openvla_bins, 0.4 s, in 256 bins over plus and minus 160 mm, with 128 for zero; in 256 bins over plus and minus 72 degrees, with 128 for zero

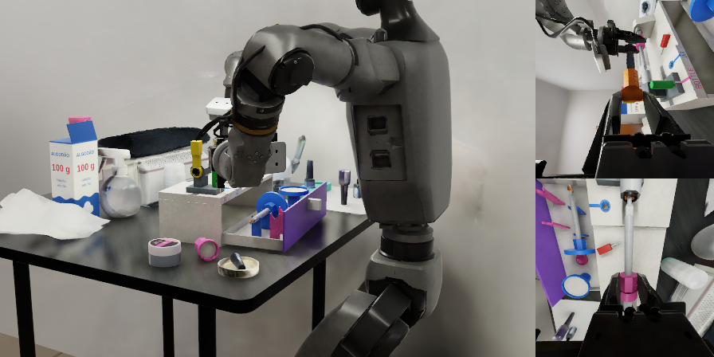R -71 -42 1227, -11 99 10, -94 -13 32, 22. L -82 -46 1056, -28 -18 94, -1 98 18, 28. Camera 340, 1 -98 -21

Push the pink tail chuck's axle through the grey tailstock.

123 131 118 128 128 128 0 128 128 128 128 128 128 0
